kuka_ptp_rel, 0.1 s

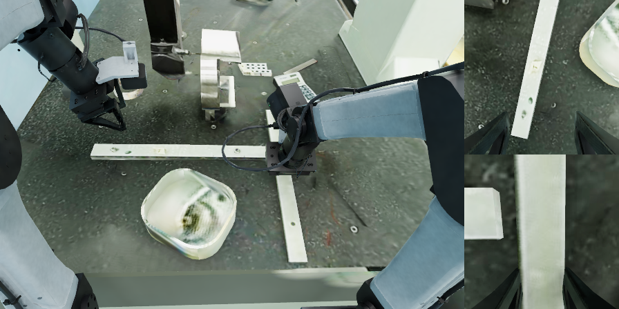R joints 20 98 53 -27 7 19, 331 -132 17, 32 -1 -95, -1 -100 1, 38. L joints 8 103 94 -76 21 84, 358 213 166, 13 -35 -93, -98 -21 -5, 60. Camera -66 21 553, 63 -5 -77, -3 -100 4

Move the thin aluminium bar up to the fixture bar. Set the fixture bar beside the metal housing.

R: GRIP(0.0)
L: PTP_REL {A1 0.81, A2 -0.18, A3 0.54, A4 -0.81, A5 0.10, A6 0.20}
L: GRIP(60.5)
